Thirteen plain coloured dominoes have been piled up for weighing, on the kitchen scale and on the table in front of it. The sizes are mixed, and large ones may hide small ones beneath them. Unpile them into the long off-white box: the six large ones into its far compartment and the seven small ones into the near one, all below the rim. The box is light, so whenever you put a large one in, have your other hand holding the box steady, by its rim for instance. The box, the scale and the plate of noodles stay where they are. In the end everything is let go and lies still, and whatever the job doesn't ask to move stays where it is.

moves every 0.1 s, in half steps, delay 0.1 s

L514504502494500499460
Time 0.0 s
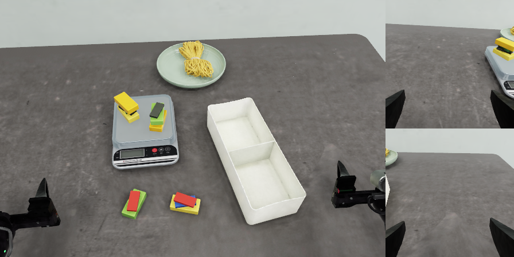C549 R579626340497528596600497504088 L425621325494525597600495508088

L526508501490502499460
L554518504470504499469
L576526504452504501488
L588530504437504501500
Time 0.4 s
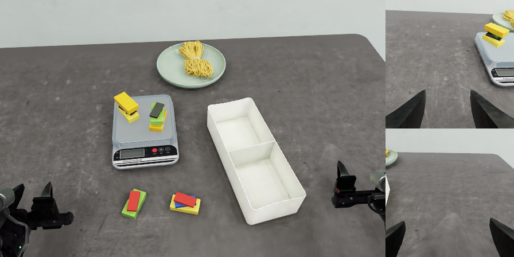C549 R579626340497528596600497504088 L437624326501544590600496501043

L586532503429502502500
L592538502423504502500
L599540499419508503500
L591538494431508503500
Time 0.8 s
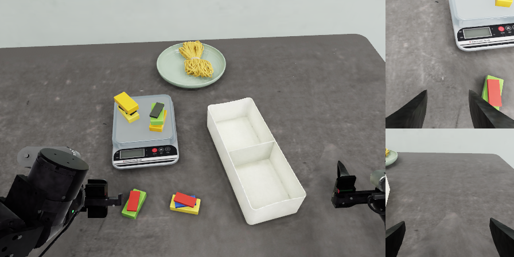C549 R579626340497528596600497504088 L456630328503581558600499497043

L581536491445506504500
L553526490463502504500
L533518494479500504500
L511508495490500503500
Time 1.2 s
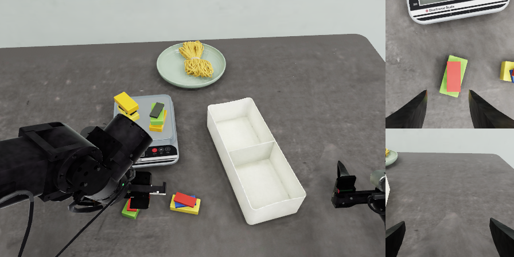C549 R579626340497528596600497504088 L468634327503594535600499494043

L502506496
L498504498
L498502500
hold
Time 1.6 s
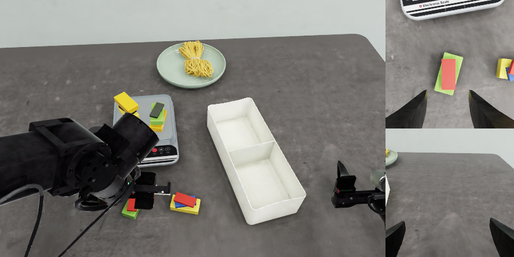C549 R579626340497528596600497504088 L469634327503594533600499493043

L496504500
L496504500
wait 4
L502510504498500502493
L503522508494500501493
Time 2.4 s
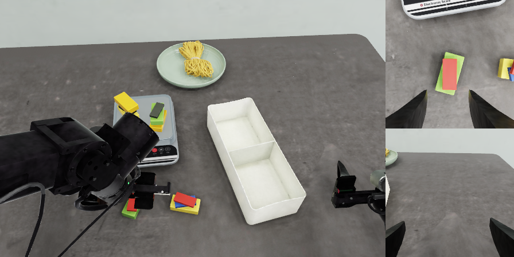C549 R579626340497528596600497504088 L469636327502595532600500494039

L504538517488500501500
L508550523482502498500
L508542519488502499500
L509528513
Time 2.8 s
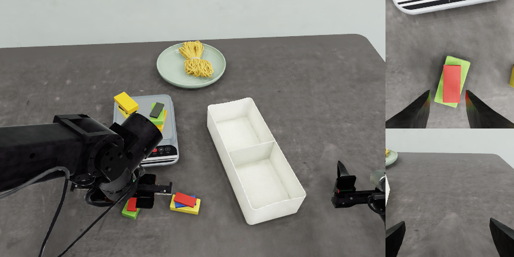C549 R579626340497528596600497504088 L469645330500598522600501495036

L507514511
L505510509
L504506504
L504502500
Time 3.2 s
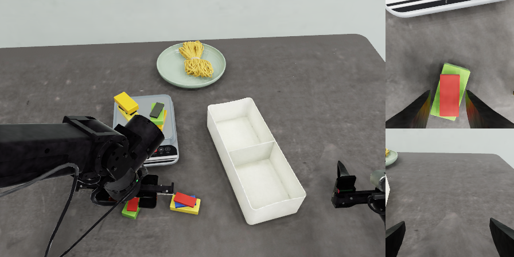C549 R579626340497528596600497504088 L469647331501597522600501495036

L502502500
hold
hold
hold
hold
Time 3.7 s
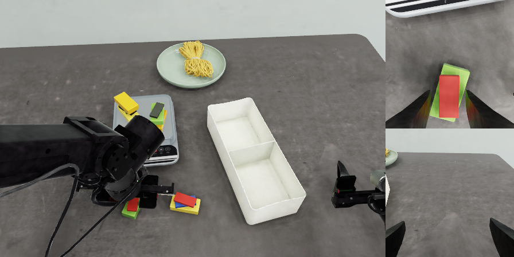C549 R579626340497528596600497504088 L469647331501597523600500494036

L500500500500502500464
L500500500500500500464
L500500500500500500480
L500500500500500500483
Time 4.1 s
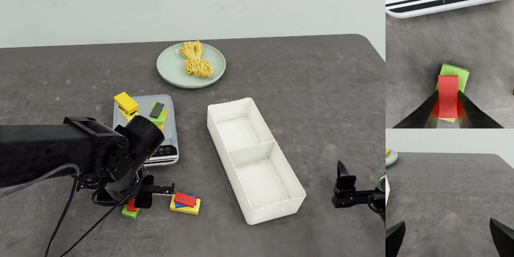C549 R579626340497528596600497504088 L469647331501597523600500494018

L500500500500500500483
L500500500500500500483
L500486500
L502470500
L518448502502510498490
L532436503502518500490
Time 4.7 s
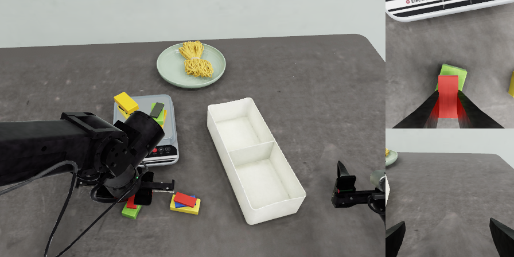C549 R579626340497528596600497504088 L470642332502597524600500493018

L568440505502536500490
L596450508504548500490
L618460511504562500490
L625462514506570499490
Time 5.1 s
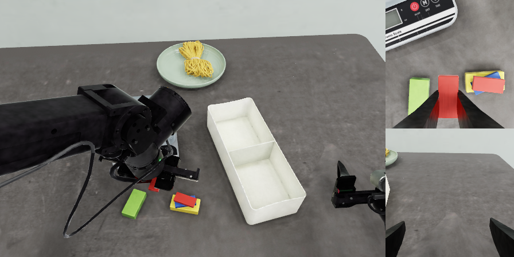C549 R579626340497528596600497504088 L488631335510596525594499465018

L627462514506572499490
L625462514506568499490
L606470509504554498490
L588476506500542500490
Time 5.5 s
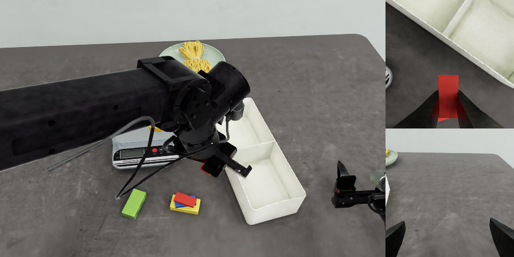C549 R579626340497528596600497504088 L513623340523594523571499430018

L558486502498526502490
L536494500498516502490
L515500496498508502490
L504502496
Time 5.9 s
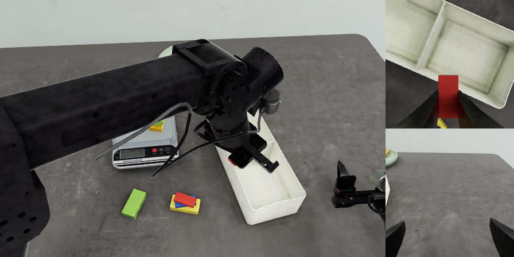C549 R579626340497528596600497504088 L521621341526595520562500422018

L502502496
L502502496
L502502496
L502502496
hold
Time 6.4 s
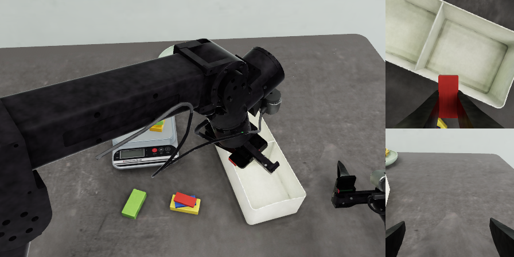C549 R579626340497528596600497504088 L521621341526595519562499421018

hold
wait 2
L512512497500506502490
L523524496497514506490
L541552490490540515490
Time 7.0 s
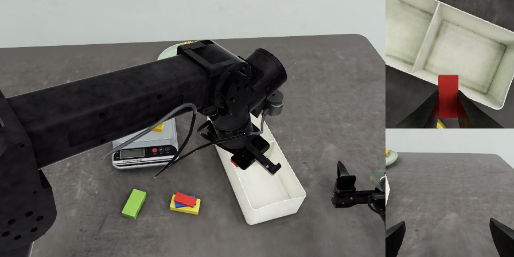C549 R579626340497528596600497504088 L523623340525595518560499420018

L552574488487562525490
L540596486489556523490
L524602486492540517490
L514574498497520508490
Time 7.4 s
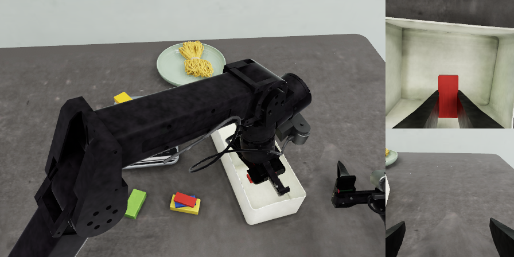C549 R579626340497528596600497504088 L533641338515599503530499405018

L512550503500508502490
L508526505
L504518504
L502510502
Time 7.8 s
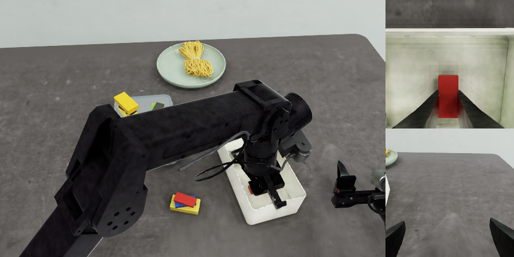C549 R579626340497528596600497504088 L534647339515599503526499404018

L500506502
L498504500
hold
hold
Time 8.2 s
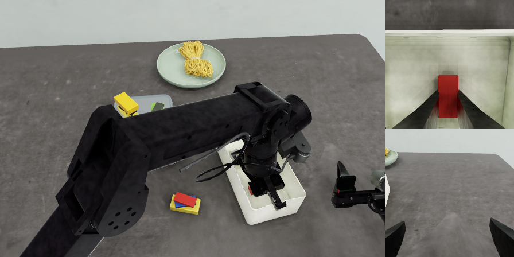C549 R579626340497528596600497504088 L534648339514599503526499404018

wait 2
L500500502500500500514
L500500500500500500508
L500500500500500500505
hold
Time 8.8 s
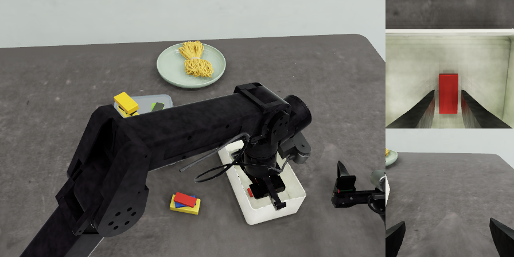C549 R579626340497528596600497504088 L534648339515599503526499404026

hold
hold
L500488500
L498474500
L490446497
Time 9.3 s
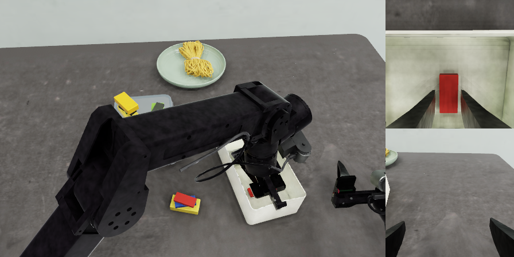C549 R579626340497528596600497504088 L534646339515599503526499404026

L485424494
L465422492500510496500
L447436488501520494500
L421466487501536490500
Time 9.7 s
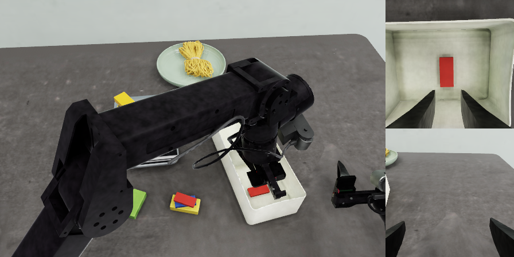C549 R579626340497528596600497504088 L529633337516599502520498402026

L403488489502548484500
L393504486500560480500
L393512484500566478500
L409514484500556480500
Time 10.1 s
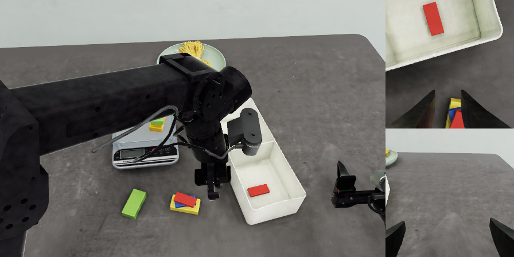C549 R579626340497528596600497504088 L506634334525597493488496401026

L425510486502544484500
L453504489501528488500
L471500491501518492500
L491496493501510494500
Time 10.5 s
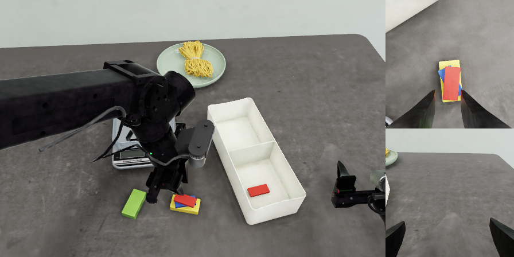C549 R579626340497528596600497504088 L494636333529595488469497405026

L501494494498506496500
L502494496
L500496496
L501498494
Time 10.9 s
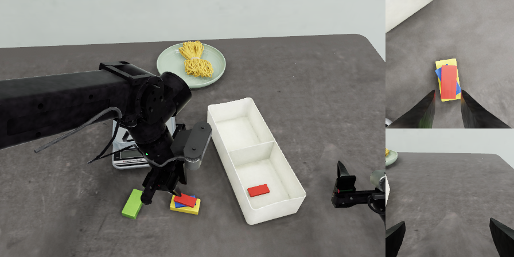C549 R579626340497528596600497504088 L494636332530595487466498406026

L501496494
L500496496
hold
hold
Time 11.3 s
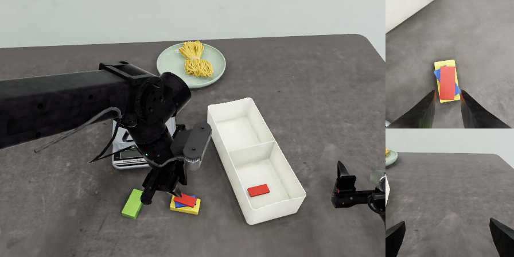C549 R579626340497528596600497504088 L495636332530594486466497406026

hold
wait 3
L500518500503500510510
L502534502508502519510
L504546502508500519505
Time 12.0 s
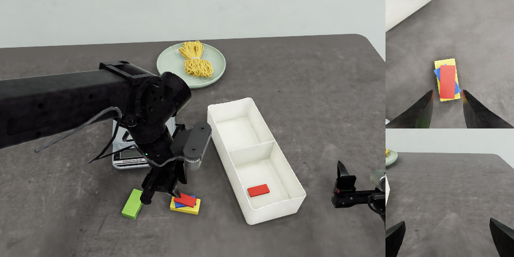C549 R579626340497528596600497504088 L494638332526596487466497406035

L508548501505500511500
L506536501503498506500
L504524504
L502512504
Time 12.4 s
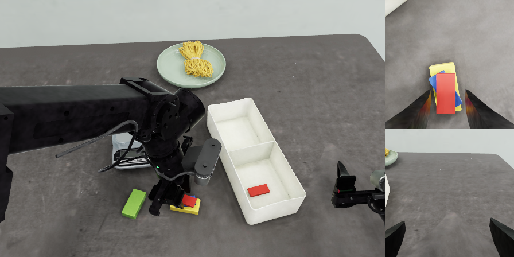C549 R579626340497528596600497504088 L496644331522597489465497406035

L500508502
L498506502
L498506502
L498506502
L498506502
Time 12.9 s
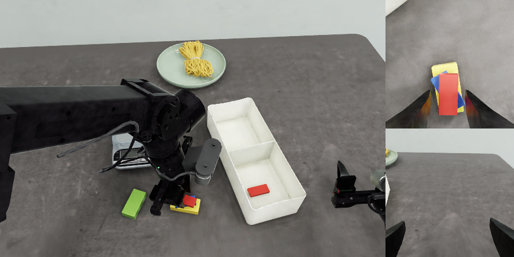C549 R579626340497528596600497504088 L496644332522597490466498406035

L498506502
hold
hold
hold
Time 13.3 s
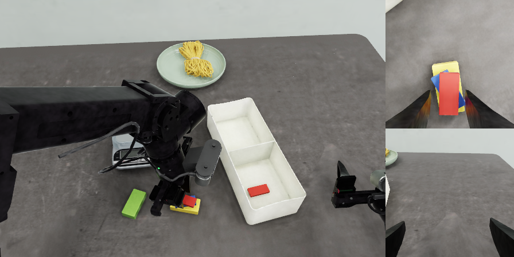C549 R579626340497528596600497504088 L496645332521597490466498406035

hold
L500500500500500500465
L500500500500500500465
L500500500500500500481
L500500500500500500483
